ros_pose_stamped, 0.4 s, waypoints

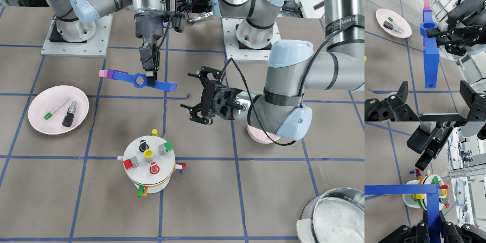R 425 -33 237, 78 7 -63, 63 -16 76, 19. L 437 61 216, -57 -70 -44, -74 20 64, 82. Camera 876 14 801, -50 5 -86, 1 100 5
right_pose: {position: {x: 0.4249, y: -0.0326, z: 0.2367}, orientation: {x: 0.679, y: 0.594, z: 0.349, w: 0.256}}
right_gripper: {position: 0.0189}
left_pose: {position: {x: 0.4369, y: 0.0606, z: 0.2163}, orientation: {x: 0.633, y: -0.565, z: 0.025, w: 0.529}}
left_gripper: {position: 0.0818}

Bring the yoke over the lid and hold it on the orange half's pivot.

right_pose: {position: {x: 0.4249, y: -0.0327, z: 0.2366}, orientation: {x: 0.679, y: 0.594, z: 0.349, w: 0.256}}
right_gripper: {position: 0.0000}
left_pose: {position: {x: 0.4115, y: 0.0296, z: 0.1972}, orientation: {x: 0.637, y: -0.561, z: 0.021, w: 0.528}}
left_gripper: {position: 0.0424}
